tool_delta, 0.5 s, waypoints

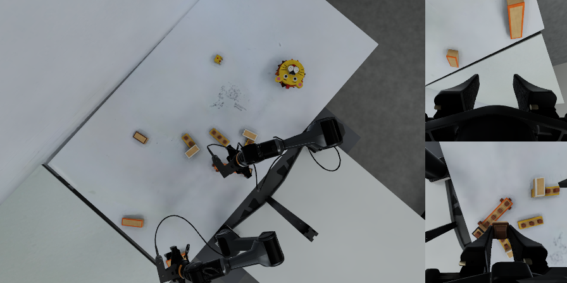R 81 1198 -42, -18 97 -16, -57 3 82, 30. L -172 1172 -424, -55 82 -13, 24 1 -97, 55. Camera 1340, 0 100 4, 100 0 0

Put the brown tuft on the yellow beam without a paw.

R439539451485502559470 L500500500500500500501
